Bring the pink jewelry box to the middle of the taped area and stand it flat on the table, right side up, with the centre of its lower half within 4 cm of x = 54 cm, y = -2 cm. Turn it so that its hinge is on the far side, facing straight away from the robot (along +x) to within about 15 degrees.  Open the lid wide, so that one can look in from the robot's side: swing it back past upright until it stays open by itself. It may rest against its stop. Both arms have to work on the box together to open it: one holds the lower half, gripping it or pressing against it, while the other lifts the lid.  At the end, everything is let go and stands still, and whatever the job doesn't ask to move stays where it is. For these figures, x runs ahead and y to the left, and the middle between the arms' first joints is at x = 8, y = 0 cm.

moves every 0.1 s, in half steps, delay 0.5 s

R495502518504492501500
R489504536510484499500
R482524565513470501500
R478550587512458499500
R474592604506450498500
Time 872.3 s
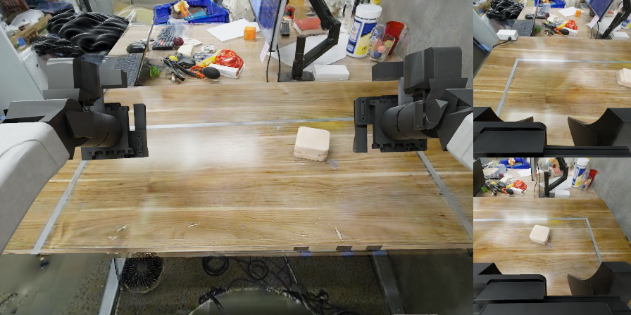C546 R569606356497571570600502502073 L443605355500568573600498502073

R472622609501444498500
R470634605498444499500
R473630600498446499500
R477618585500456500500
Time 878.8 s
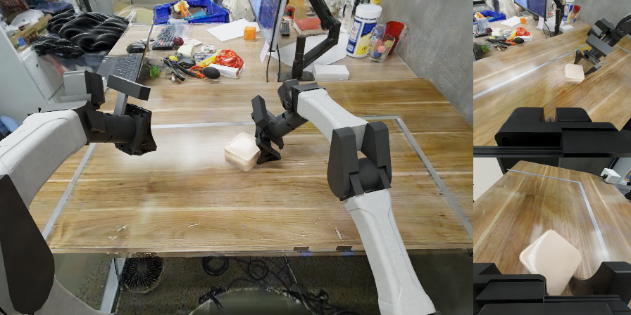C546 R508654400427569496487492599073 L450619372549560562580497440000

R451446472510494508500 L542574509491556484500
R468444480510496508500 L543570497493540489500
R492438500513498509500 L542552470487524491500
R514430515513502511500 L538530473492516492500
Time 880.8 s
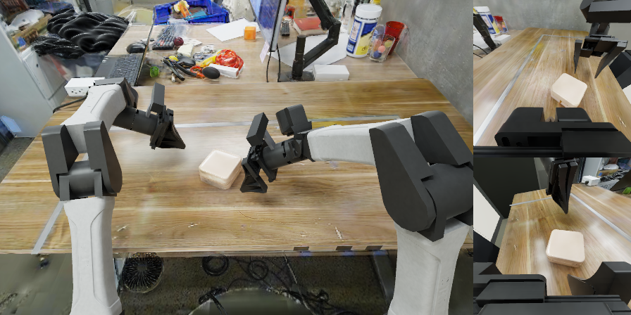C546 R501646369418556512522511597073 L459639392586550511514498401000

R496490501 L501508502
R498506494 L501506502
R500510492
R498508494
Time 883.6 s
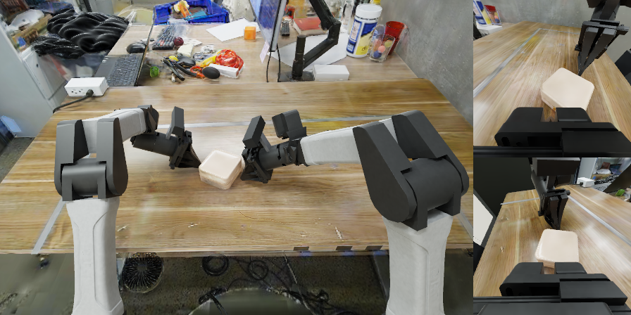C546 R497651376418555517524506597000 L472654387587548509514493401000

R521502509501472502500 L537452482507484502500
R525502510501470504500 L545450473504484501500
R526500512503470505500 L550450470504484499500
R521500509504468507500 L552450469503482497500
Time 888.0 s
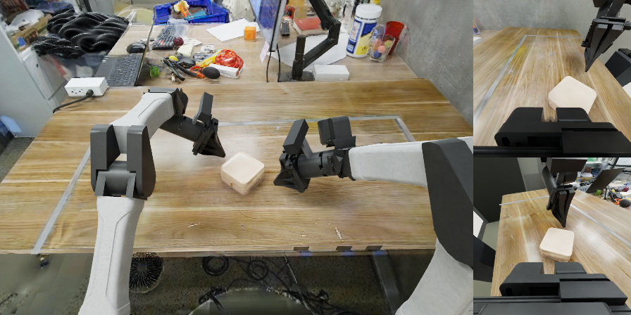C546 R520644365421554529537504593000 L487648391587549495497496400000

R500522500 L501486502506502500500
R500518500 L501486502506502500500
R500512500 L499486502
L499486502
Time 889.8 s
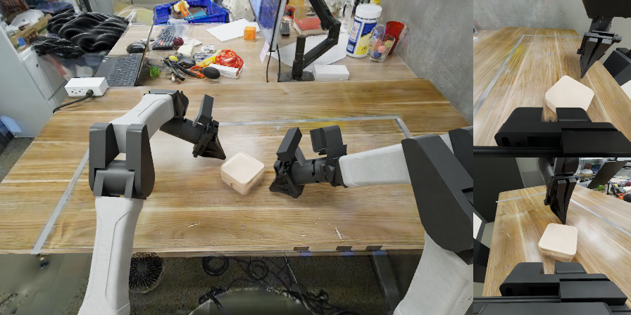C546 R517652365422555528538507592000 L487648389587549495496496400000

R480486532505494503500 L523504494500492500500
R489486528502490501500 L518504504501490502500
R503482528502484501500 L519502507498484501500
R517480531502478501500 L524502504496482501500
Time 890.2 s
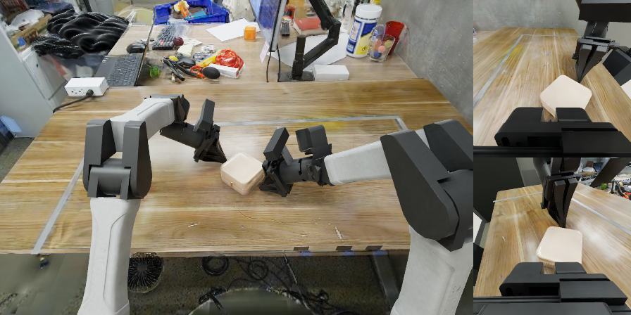C546 R511654368422556528537507593000 L489649386587549495496497400000

R528480534505474503500 L529502498494478500500
R536478540507472504500 L535502499493478498500
R539478545509474504500 L538506496491478498500
R535478546509474504500 L540510495491478498500
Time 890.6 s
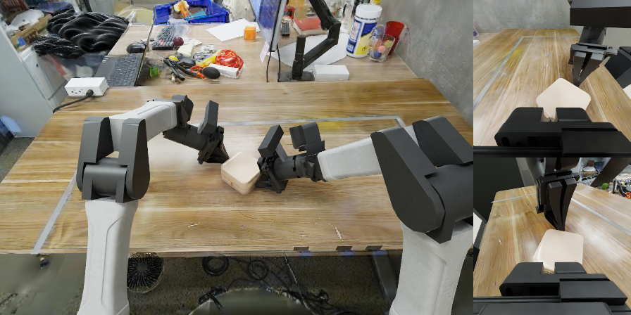C546 R508654371421556525536508593000 L491648386587549500500501400000

R529474546510474506500 L539516491489478499500
R525474545512474505500 L540518487489478499500
R518472545512478507500 L538522481487484499500
R511472541514482507500 L537524477487488499500
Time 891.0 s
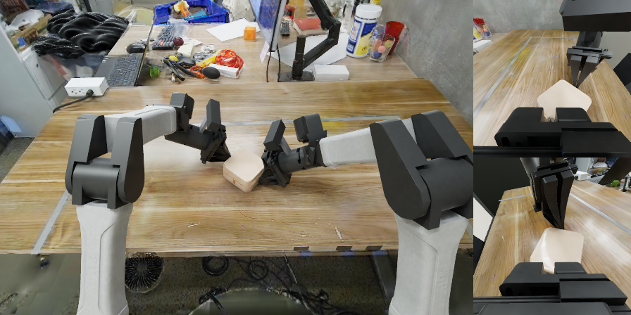C546 R512654374419556517528511596000 L493647386587549508509502400000

R503472528513486509500 L531524477487494499500
R494474516511486509500 L521524480490498501500
R498476507509488510500 L509520479491502498500
R508476506506488509500 L498520476494504500500
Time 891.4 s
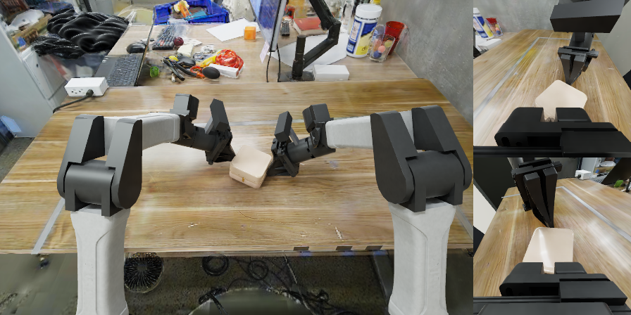C546 R519654382419557511520510597000 L497647385585549518520501402000

R526470512508490512500 L479514475495506495500
R542466516506490515500 L463502479496506493500
R543456520511494526500 L461486486501508481500
R541454520515498531500 L461478494505506474500
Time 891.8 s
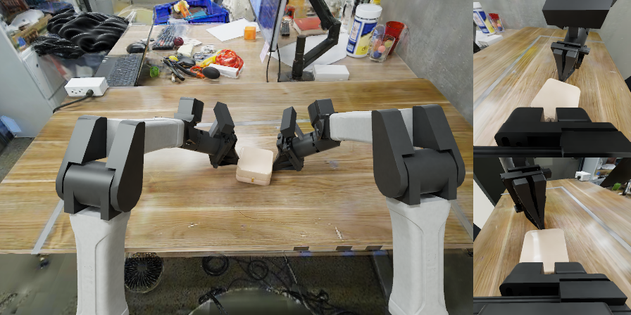C546 R521654385419557511518507598000 L499648384584550519523499403000

R523452502517500541500 L472478495507508463500
R508450490521500548500 L489480499511512456500
R501448475519502549500 L497486497508512454500
R501426481523502548500 L497490497506512455500
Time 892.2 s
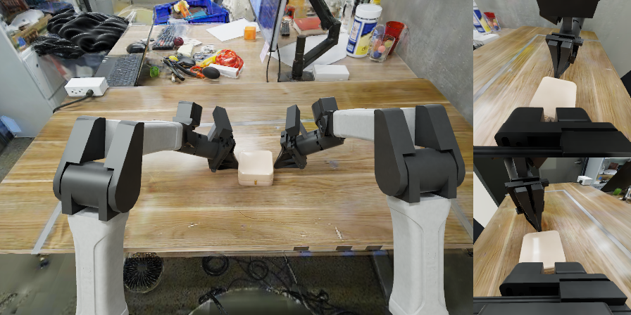C546 R525652388416553510515504599000 L496648381586548517520499402000

R504424491522502535500 L492506494499508467500
R506438490517502526500 L490524492494504477500
R507444502517500516500 L492534494491502488500
R508446506515500510500 L494540493488500493500
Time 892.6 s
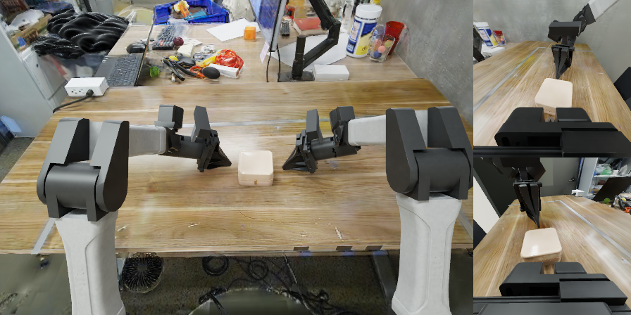C546 R529654385409540513517507598000 L492645381593534517518500402000

R508444514515498508500 L495540495486500495500
R508446512514498507500 L494544493484500496500
R508450508512498505500 L494546493485500498500
R508452508512498505500 L494548491485500498500
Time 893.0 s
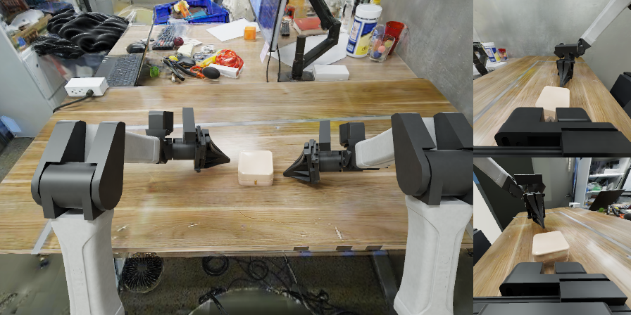C546 R529654379405525517520509598000 L492641380597518515515503401000

R508456508511498503500 L492544494485498498500
R503470505507498502500 L494530493489498499500
R501488504 L496512499
R499498502
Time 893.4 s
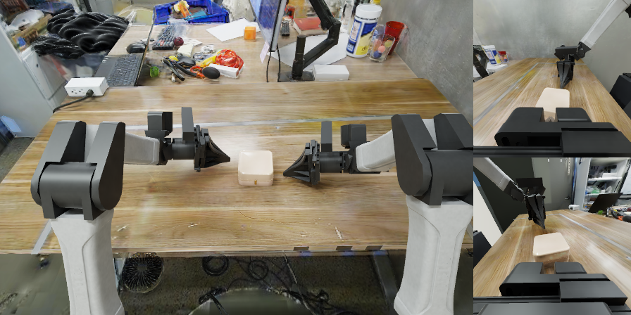C546 R529652380404524517519508598000 L492641381598517515514503401000

L501494504
L501496504
L501496502
R499506498
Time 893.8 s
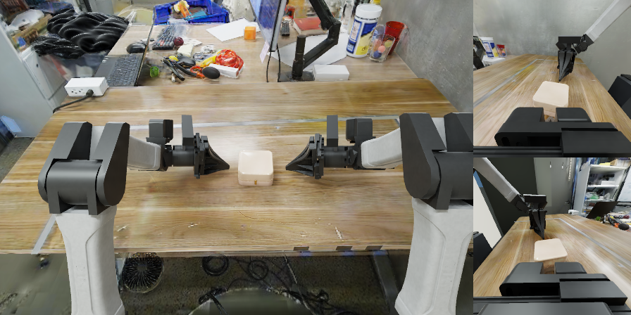C546 R530647380404521518519504598000 L491647379597517514515495401000

R499506498
R500506500
R500504500
R500504500
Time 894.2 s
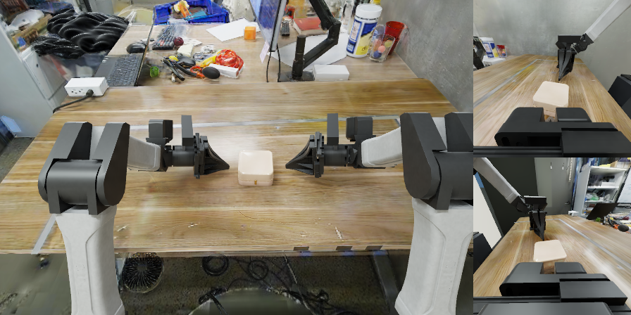C546 R530646381404521518519503598000 L491646379598517514515496401000

R500504500
R494502502502502499500 L504498501
R489500505502504499500 L509496502
R477500500 L518496497
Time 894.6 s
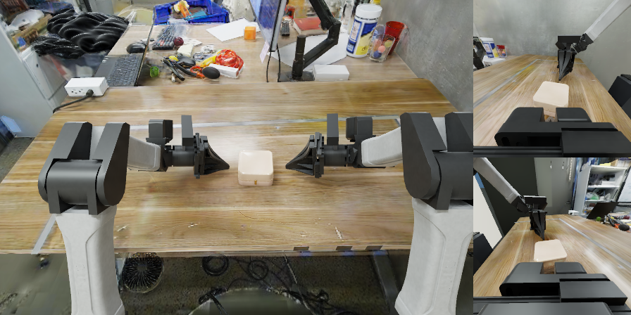C546 R530646381404521517519504598000 L491646379598517514515496401000

R467502492502506499500 L525498493
R456506483 L531500492
R452504482500504500500 L540504485501502502500
R463494493502502499500 L534504489
R477490498 L525504493501500504500
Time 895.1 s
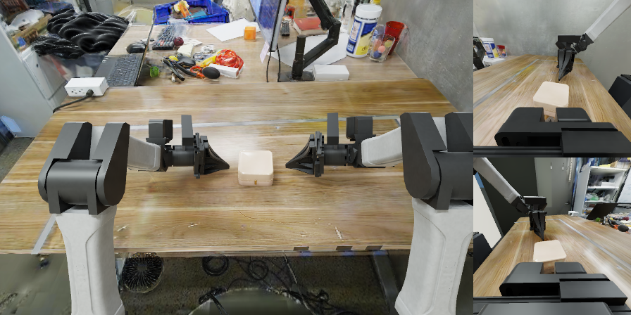C546 R529645382404520518519502598000 L491646380598517514515496401000

R490490501 L512506499
R494492502 L504506501499494504500
R495494497 L504506501499494504500
R495494497 L504506501499494504500
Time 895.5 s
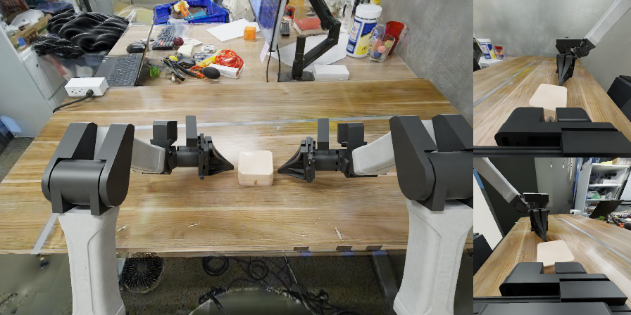C546 R523648378404521517518505598000 L495646378598515512513496401000

R495496495 L504506501
R495496495 L504506501
R495494497 L504504499
R496494499
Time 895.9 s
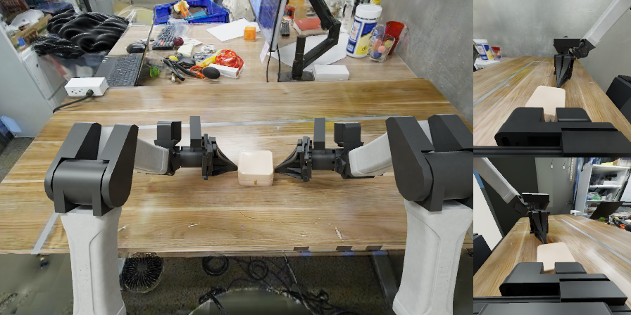C546 R522648379404521517518504598000 L497646377598515511512497401000

L501496502
L499492502
L501492502
L501490502
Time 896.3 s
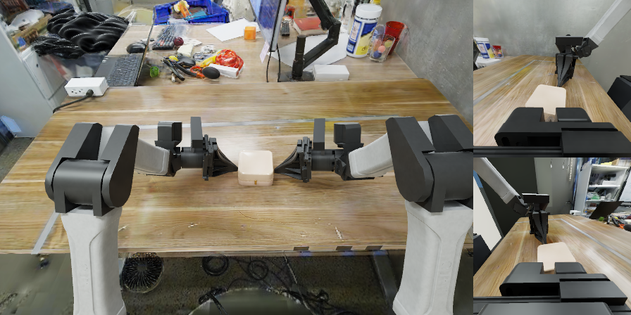C546 R521648378404521518519504598000 L497647377598517513514496401000

L501490502
L502490499
R497500497498500499500 L502490499
R497494497 L504484499499502498500
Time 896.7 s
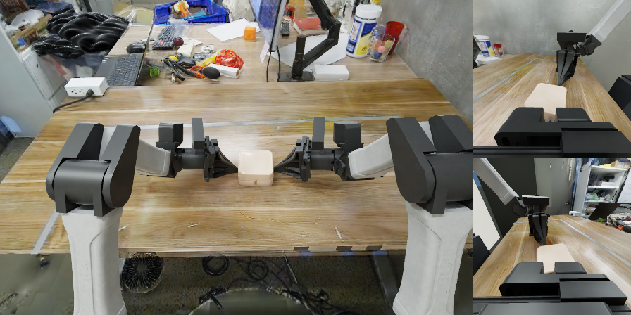C546 R521647379404521519520503598000 L497648377597518513514495401000

R495488495496498499500 L505480497
R497480495 L505474497
R497474495 L503470495
R499470496 L501468498
R500466500 L499466498
R501470504498498501500 L499470498
R500474508500498500500 L499472502498502501500
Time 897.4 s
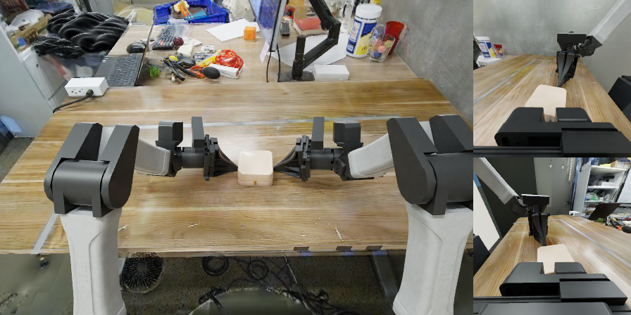C546 R521646378404521519520503598000 L498646377598517514514496401000

R500480508 L499476504
R500484508 L500480506
R500484508 L500482508
R500484508 L500482508
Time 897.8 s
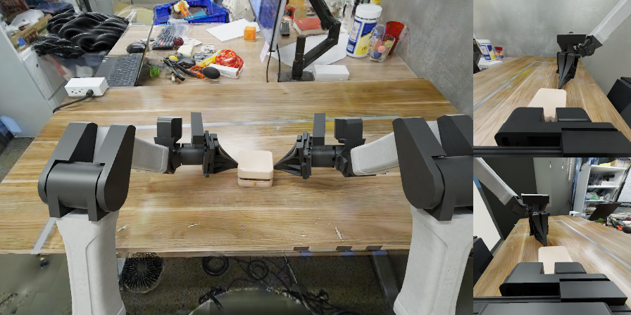C546 R521642377404522519520504598000 L498642377598517514514496401000

R500486508 L500482508
R500484508 L500482508
R500486506 L500484508
R501490504 L501488504
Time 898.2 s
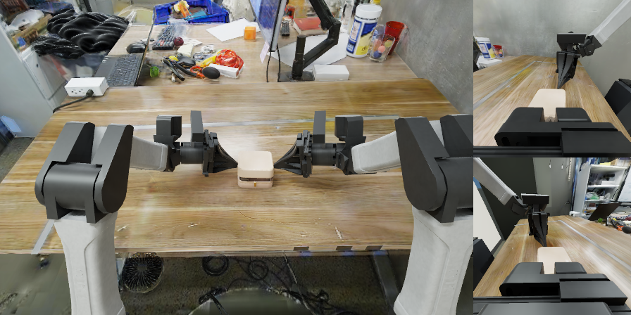C546 R521642377404522519520505598000 L498642376598518513514494401000

L500494500
hold
hold
hold
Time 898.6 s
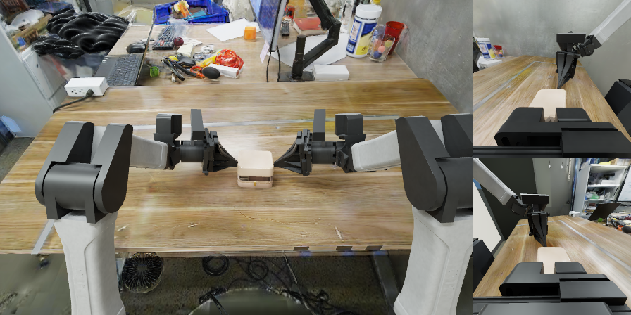C546 R521641378404522519520505598000 L498641377598518513514495401000

R509500502501502502500 L492498502499498498500
R518502504501504502500 L483498507
R537504513501510502500 L465500516501492498500
R555504520502514501500 L446502523501486498500
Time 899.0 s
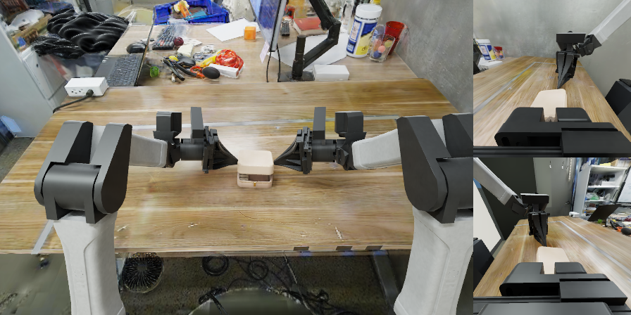C546 R521640379404522519520504598000 L498640378598518513514496401000

R563508525502518501500 L439504527502484499500
R558508524504520499500 L442504524502484499500
R529516509504518499500 L467512507502488501500
R507524494503518497500 L488520493503490503500
R492536479499520496500 L500534477501492504500
